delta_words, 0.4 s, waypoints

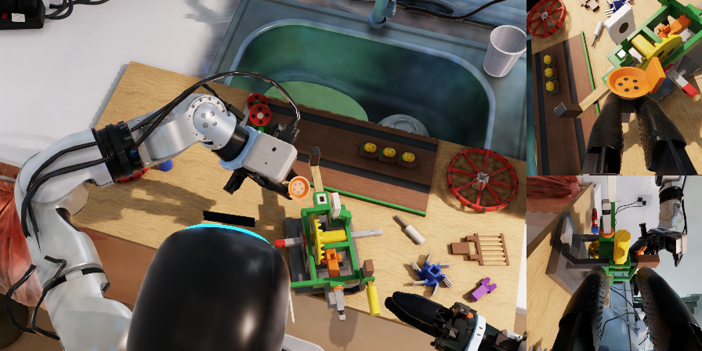R 179 756 215, -89 0 45, -1 -100 -2, 27. L 37 712 368, 69 70 -19, -50 27 -83, 13. Camera 860, 0 88 47, 100 0 0

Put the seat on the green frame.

R right 0 tipaway 0 open 1 L right 31 up 5 away 2 tipnear 16 ccw 24 tipright 21 close 13
